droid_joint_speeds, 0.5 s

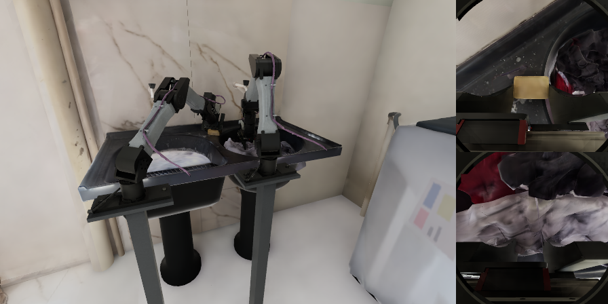R joints -13 109 58 -31 1 -3, 298 -300 -35, 14 -4 -99, -17 -99 1, 48. L joints -39 146 115 -6 -3 -2, 515 -178 19, 66 -47 -59, -59 -81 -1, 71. Camera -583 138 384, 86 -31 -40, -34 -94 0

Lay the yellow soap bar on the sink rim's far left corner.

[0.00, -0.25, 0.10, -0.33, -0.01, 0.00, 0.95, 0.01, -0.05, 0.02, -0.07, -0.01, 0.00, 0.65]
